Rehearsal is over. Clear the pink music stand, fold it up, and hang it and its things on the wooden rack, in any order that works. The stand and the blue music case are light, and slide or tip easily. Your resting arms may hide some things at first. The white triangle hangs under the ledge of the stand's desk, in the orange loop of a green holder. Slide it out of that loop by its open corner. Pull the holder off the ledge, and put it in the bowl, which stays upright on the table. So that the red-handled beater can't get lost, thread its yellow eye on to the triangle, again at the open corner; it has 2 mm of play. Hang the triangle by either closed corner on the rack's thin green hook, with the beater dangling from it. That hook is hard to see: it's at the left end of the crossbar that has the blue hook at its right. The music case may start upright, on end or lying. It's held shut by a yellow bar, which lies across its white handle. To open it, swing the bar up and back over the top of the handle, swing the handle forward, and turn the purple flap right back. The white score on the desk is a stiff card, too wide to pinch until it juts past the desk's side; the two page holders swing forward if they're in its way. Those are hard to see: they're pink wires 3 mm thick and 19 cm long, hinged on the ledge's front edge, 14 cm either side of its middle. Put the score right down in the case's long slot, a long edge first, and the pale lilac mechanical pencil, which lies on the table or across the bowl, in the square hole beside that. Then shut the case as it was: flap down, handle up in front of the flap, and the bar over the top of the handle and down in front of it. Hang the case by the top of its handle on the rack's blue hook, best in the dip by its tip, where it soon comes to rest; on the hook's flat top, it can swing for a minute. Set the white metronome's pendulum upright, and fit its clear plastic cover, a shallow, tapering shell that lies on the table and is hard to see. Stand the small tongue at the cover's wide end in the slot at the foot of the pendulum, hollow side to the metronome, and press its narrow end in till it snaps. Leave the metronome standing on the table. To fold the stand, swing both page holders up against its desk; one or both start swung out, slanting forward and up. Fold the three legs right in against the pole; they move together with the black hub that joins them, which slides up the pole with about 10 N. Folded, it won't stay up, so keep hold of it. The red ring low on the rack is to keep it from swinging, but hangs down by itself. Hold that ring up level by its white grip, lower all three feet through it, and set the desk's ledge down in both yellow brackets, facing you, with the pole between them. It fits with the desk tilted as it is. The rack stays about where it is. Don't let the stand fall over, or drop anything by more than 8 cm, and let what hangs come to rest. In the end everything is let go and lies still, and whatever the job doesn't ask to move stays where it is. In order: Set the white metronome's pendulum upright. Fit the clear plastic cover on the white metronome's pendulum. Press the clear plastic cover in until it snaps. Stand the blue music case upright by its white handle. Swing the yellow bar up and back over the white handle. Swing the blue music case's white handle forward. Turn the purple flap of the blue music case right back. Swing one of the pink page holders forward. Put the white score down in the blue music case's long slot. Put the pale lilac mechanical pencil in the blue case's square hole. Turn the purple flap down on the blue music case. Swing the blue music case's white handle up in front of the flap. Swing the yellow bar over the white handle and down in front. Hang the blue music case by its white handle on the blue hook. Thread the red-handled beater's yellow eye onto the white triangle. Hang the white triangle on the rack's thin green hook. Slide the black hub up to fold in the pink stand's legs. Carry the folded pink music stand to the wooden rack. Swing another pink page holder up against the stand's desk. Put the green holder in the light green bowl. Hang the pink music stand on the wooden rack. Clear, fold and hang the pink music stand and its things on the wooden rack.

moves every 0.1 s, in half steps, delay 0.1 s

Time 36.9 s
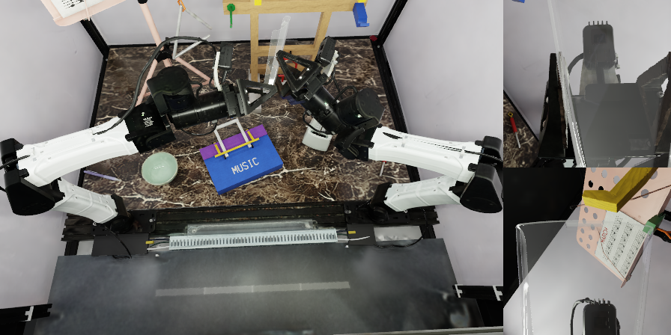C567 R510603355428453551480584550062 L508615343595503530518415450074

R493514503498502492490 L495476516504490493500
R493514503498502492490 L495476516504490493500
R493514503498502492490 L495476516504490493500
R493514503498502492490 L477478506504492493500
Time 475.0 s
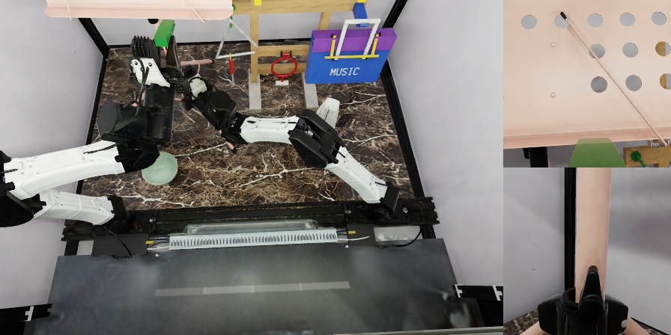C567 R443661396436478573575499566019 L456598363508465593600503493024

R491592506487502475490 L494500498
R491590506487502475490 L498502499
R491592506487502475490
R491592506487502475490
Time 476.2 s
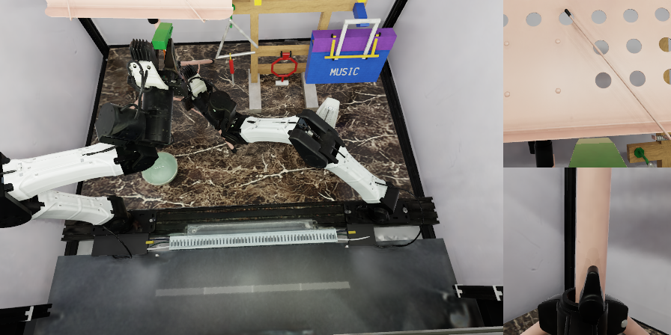C567 R443661396436478573575499566019 L454600362507466594600504494024

R491592506487502475490 L466546509487494506490
R491592506487502475490 L471550526477488509490
R491592506487502475490 L478554531476488511490
R491592506487502475490 L477574540469484518490
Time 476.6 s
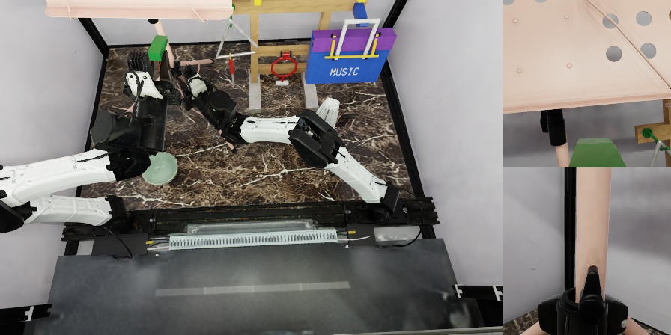C567 R443661396436478573575499566019 L450606362507471595600507495024

R491590506487502475490 L477586542465482525490
R491590506487502475490 L479574536470484521490
R491592506487502475490 L472578536469486523490
R490590508487502475490 L467580533466486523490
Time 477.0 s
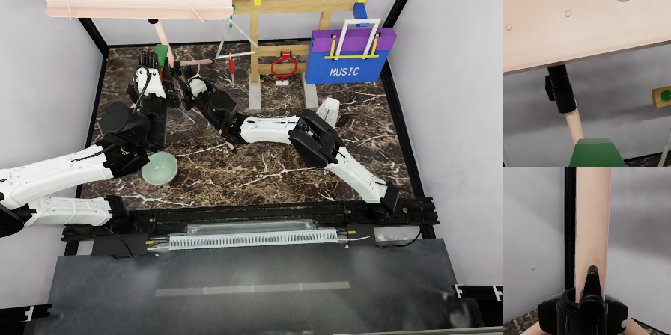C567 R443661396436478573575499566019 L447616367502484599598518501024

R490592508487502475490 L468566527472488518490
R491590506487502475490 L468572524466492519490
R491590506487502475490 L468576520465496518490
R491590506487502475490 L470562517470496514490
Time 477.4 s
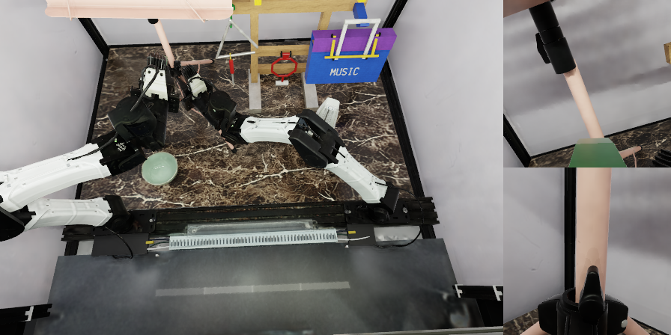C567 R443661396436478573575499566019 L444627370499498600595531502024

R491592506487502475490 L470564509465502510490
R491590506487502475490 L473568504460506507490
R491592506487502475490 L477550502467504503490
R491590506487502475490 L474554495463504498490
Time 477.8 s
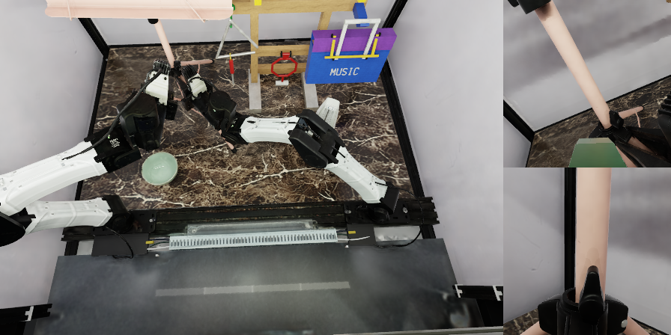C567 R443661396436478573575499566019 L440638372499516599592540494024

R491590506487502475490 L475562486458506494490
R491590506487502475490 L472570477452506490490
R491592506487502475490 L467572469448506485490
R491590506487502475490 L472570458446504480490
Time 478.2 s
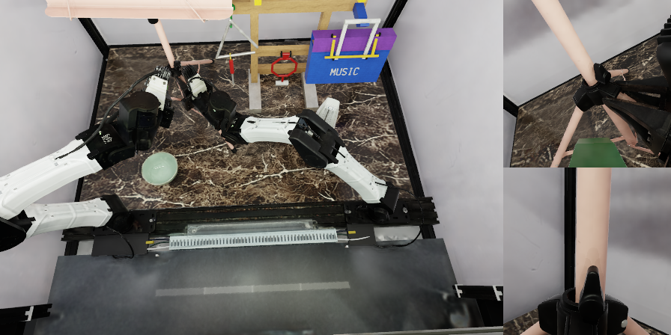C567 R443661396436478573575499566019 L437649370503536593590539482024

R491592506487502475490 L472568451446502477490
R491590506487502475490 L474564445445498474490
R491590506487502475490 L474560440445496474490
R491592506487502475490 L475556436446490472490
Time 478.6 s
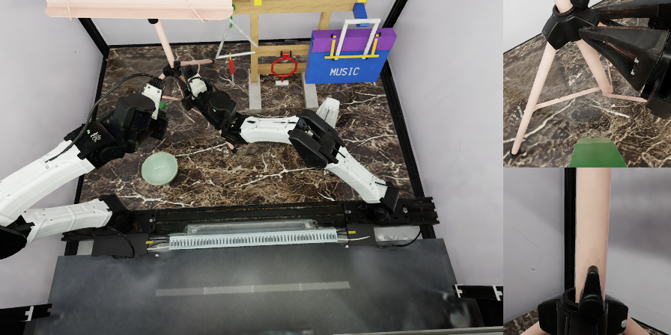C567 R443661396436478573575499566019 L433661364509559581592526471024

R491590506487502475490 L477552433447488471490
R491590506487502475490 L476548430449484472490
R490592508487502475490 L475546429448482474490
R491592506487502475490 L481534448461484479490
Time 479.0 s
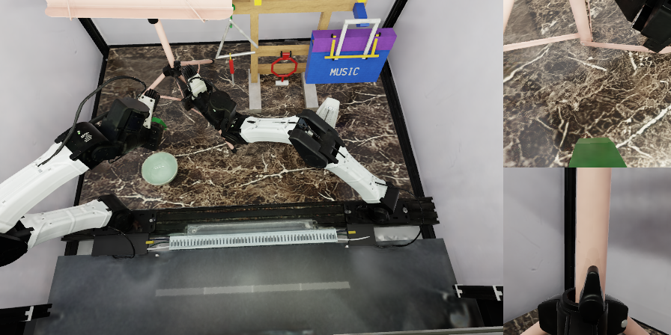C567 R443661396436478573575499566019 L430670355514575564595508469024

R491590506487502475490 L482534450463482483490
R491590506487502475490 L483530453467482486490
R490592508487502475490 L482530455467480488490
R491590506487502475490 L481524466475482491490
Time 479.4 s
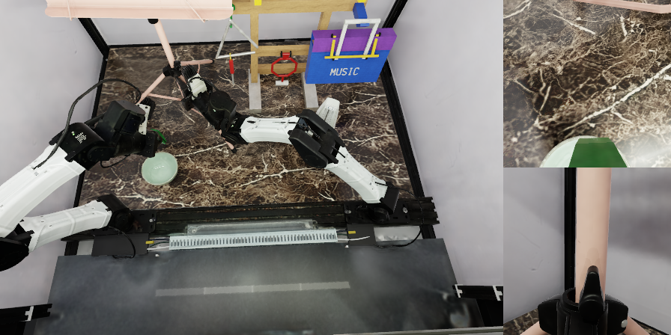C567 R443661396436478573575499566019 L428674348518584552596496474024

R491590506487502475490 L482524469475484494490
R491592506487502475490 L482522472477484495490
R491592506487502475490 L481520474479484496490
R491590506487502475490 L483520475482486495490
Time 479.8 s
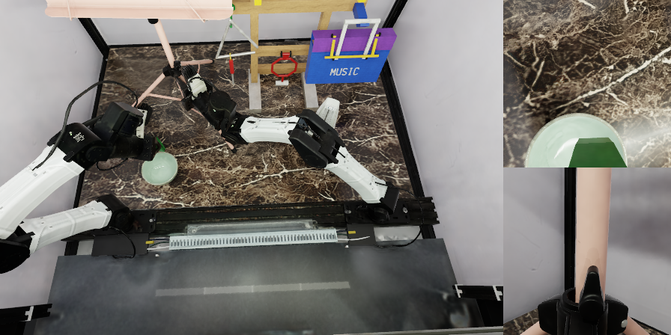C567 R443661396436478573575499566019 L427677344518588544597490479024

R490590508487502475490 L484518477483486496490
R491592506487502475490 L484518477483486496490
R490590508487502475490 L485516479483486496490
R491590506487502475490 L488514482485488497490
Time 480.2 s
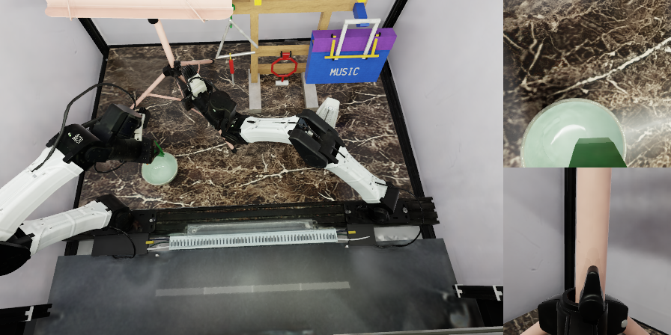C567 R443661396436478573575499566019 L426679341519590539598487483024

R491590506487502475490 L487510487488488500490
R491590506487502475490 L488508492492490502490
R491590506487502475490 L489506495494490501490
R491590506487502475490 L491506496494492501490
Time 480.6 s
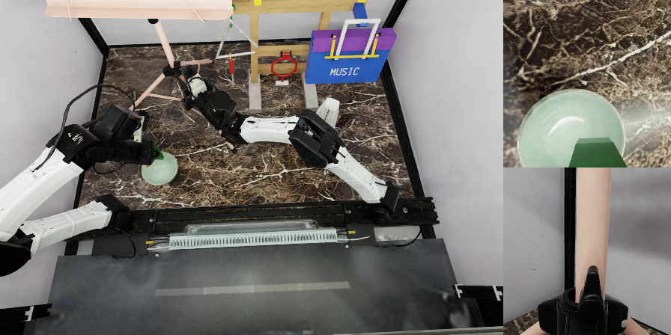C567 R443661396436478573575499566019 L425680339519591536598485485024

R491590506487502475490 L489506498494492501490
R491592506487502475490 L489504498496494502490
R491592506487502475490 L492504497496496502490
R491592506487502475490 L497502498
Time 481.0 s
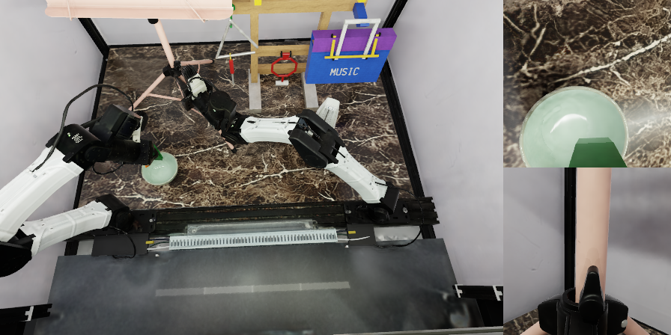C567 R443661396436478573575499566019 L424680339518592535598485488024

R491592506487502475490
R491590506487502475490
R491592506487502475490
R491592506487502475490
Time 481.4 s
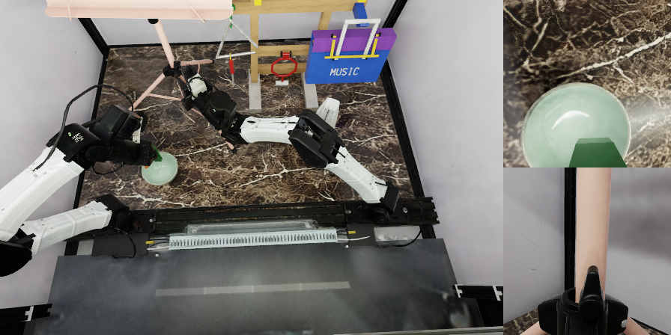C567 R443661396436478573575499566019 L424680338517592534598486489024

R490592508487502475490
R491590506487502475490
R491590506487502475490
R490592508487502475490
R491592506487502475490
R491590506487502475490
R491592506487502475490
R491592506487502475490
R491592506487502475490
R490592508487502475490
R490590508487502475490
R491590506487502475490
R491590506487502475490
R491590506487502475490 L502516501
R490592508487502475490 L502534501
R491592506487502475490 L501552498
R491590506487502475490 L499566497
R491590506487502475490 L501558498
